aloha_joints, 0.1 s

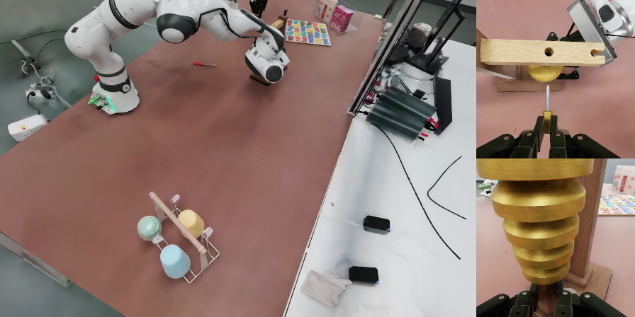R joints 10 56 30 -88 56 130 -128, 487 44 77, -36 84 -42, 92 40 1, 23. L joints 29 26 -86 -120 37 131 -68, 400 53 279, 18 -19 -97, -13 -98 16, 13. Camera 848 -1136 859, -22 56 -80, 89 45 7
[0.501, 0.456, -1.506, -2.086, 0.646, 2.290, -1.191, 0.14, 0.180, 0.978, 0.528, -1.535, 0.979, 2.276, -2.226, 0.26]

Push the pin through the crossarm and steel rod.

[0.501, 0.456, -1.506, -2.086, 0.646, 2.290, -1.191, 0.00, 0.175, 0.972, 0.531, -1.545, 0.985, 2.279, -2.234, 0.00]
